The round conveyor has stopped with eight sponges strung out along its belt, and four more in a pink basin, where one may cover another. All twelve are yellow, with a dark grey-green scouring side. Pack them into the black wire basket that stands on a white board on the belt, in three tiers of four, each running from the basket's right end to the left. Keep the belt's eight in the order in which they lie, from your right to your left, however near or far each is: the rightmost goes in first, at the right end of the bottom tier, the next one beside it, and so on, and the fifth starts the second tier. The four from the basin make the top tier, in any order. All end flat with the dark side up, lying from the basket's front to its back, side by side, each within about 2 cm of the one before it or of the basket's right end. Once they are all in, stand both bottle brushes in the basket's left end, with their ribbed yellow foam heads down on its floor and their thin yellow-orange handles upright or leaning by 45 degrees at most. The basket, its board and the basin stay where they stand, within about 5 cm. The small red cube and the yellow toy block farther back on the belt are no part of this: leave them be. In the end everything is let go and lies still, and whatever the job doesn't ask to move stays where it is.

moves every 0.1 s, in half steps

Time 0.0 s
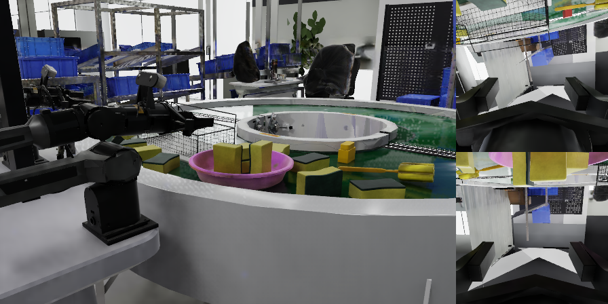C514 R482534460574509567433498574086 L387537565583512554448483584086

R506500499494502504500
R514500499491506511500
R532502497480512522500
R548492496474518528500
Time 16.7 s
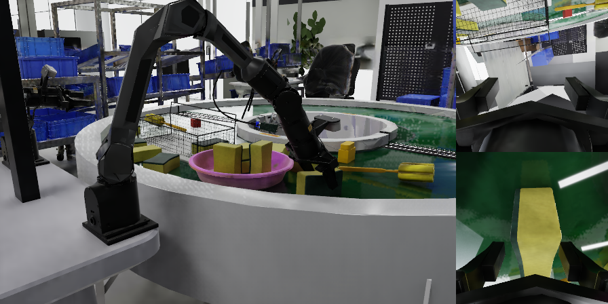C514 R554571466546586522458500591063 L387537565583512554448483584086

R496502502
R496500502498498500460
R498500500500498500460
R498500500500500500467
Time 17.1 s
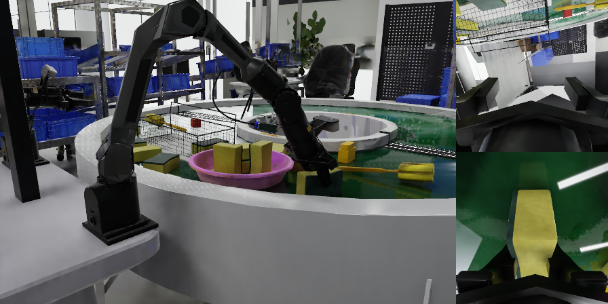C514 R554572467546586522456500590029 L387537565583512554448483584086

R500500498500500500486
R500500498500500500489
R500498498500500500489
R500498498500500500489
R500490498 L508494495499504506500
R500480498 L515488491495508510500
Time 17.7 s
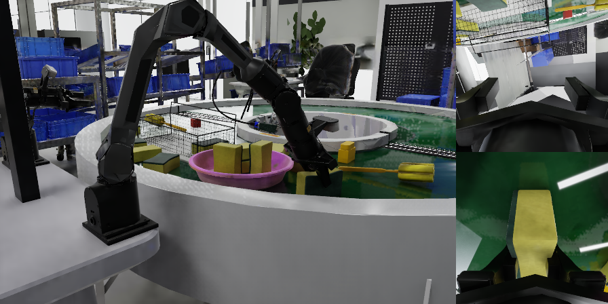C514 R554572467546586522456500590028 L387537565583513554448483584086

R493448515497490488490 L535476481492520523500
R487420531494480478490 L552462474489528531500
R474404566488458455490 L568458468487532535500
R460404594483440437490 L578460467485534539500
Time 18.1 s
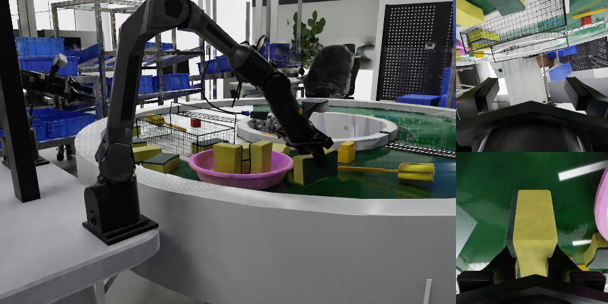C514 R550560473554580526445510583028 L396532561586533540465480591086

R449410605479430423490 L585466467487534539500
R443412605479428417490 L591468464487534539500
R436418600481428415490 L597472462487532537500
R432420594485428415490 L601472459487532535500
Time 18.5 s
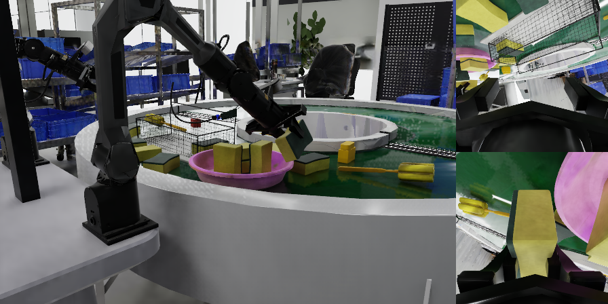C514 R539550488569558544428546552028 L411528556581554522487480597086

R424422593485428415490 L607474457487532533500
R418424593487428415490 L611474454487532533500
R415426591487430415490 L616472448486532529500
R411430592487428415490 L620472446486532525500
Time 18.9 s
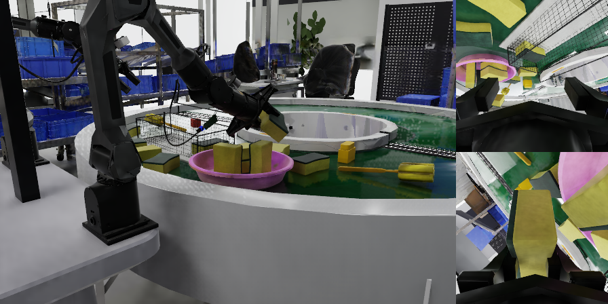C514 R525541501566535567440578518028 L432526551570572505508485599086

R407436592485428415490 L622466444485534517500
R403442590485428417490 L622462444487534513500
R401448589487428419490 L619458442491534507500
R399456587487428421490 L615454440492534503500
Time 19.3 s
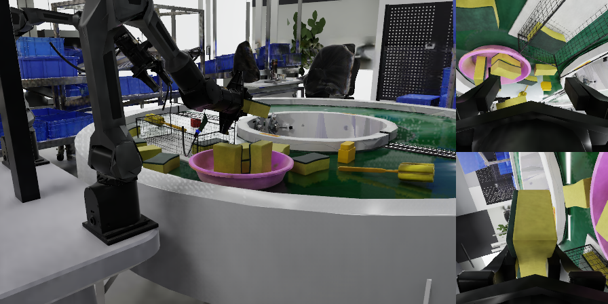C514 R510534514545519587479597489028 L456526545562578491526490596086

R398466581487428421490 L601452441496532496500
R400474579487428421490 L589450440497532492500
R407480568490430425490 L558448447497524492500
R415488559490434431490 L532446453495518490500
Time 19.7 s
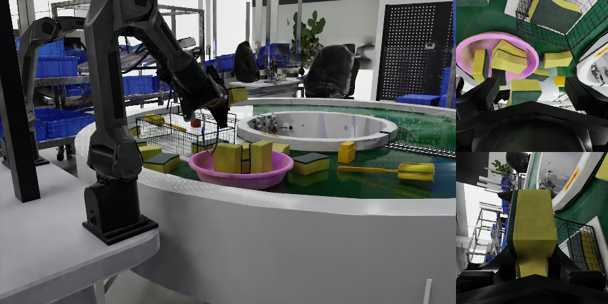C514 R495532524515517598528594480028 L474528540559579484539490592086

R435494544494450448490 L501440464493512493500
R452496530499464464490 L486436471493508491500
R476496520503480484490 L476434474493506491500
R491494515505490494490 L476432474493506491500
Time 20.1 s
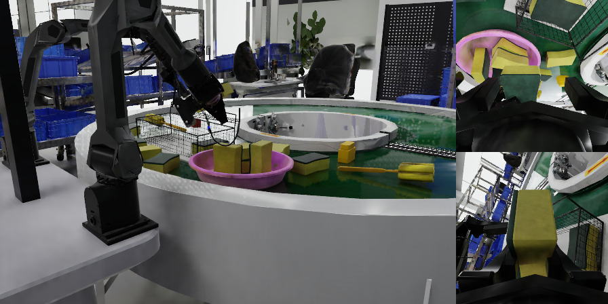C514 R488532527499520598551585484028 L476529539559579482541490591086

R499492512506496501490 L476432474493506491500
R503490510506498503490 L474432476493504491500
R503490510506500503490 L476438480495504490500
R503490510506500503490 L483450485497502492500
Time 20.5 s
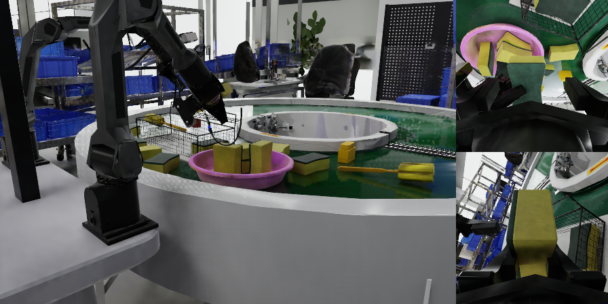C514 R487532528497519598551584485028 L474523537560577480542491590086

R503492508506500503490 L489470491
R504494506 L496490496
R504496504
R502496502
